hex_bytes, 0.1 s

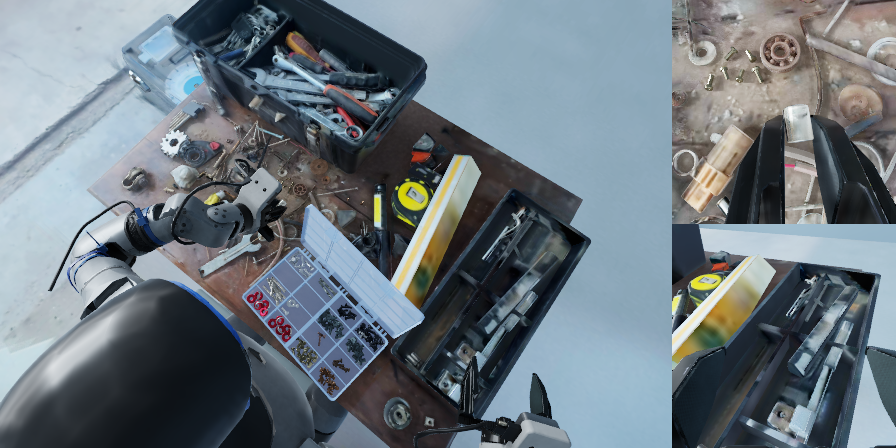R 234 537 -35, 25 27 93, 96 4 -27, 82. L -109 646 258, 48 73 49, 72 -1 -70, 14. Camera 680, 0 95 32, 100 0 0

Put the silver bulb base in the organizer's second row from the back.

8008008008008008000007DB83C7B87827C48ADFFF
